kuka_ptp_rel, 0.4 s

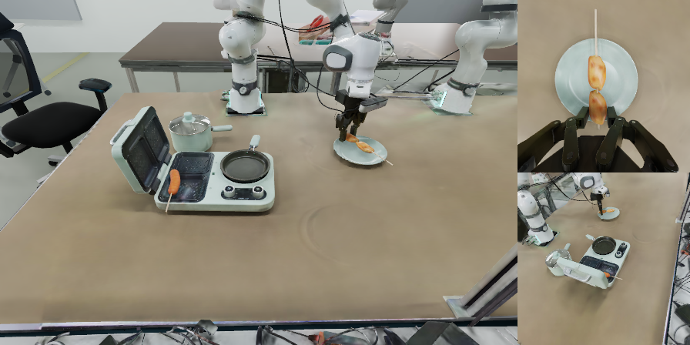R joints 58 17 -7 -134 -1 152 22, 338 410 46, 5 1 -100, 51 -86 2, 37. Camera 1247 35 619, -77 2 -64, 2 100 0

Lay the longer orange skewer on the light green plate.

PTP_REL {A1 -0.47, A2 0.00, A3 0.43, A4 0.00, A5 -0.14, A6 0.02, A7 0.18}
GRIP(0.4)
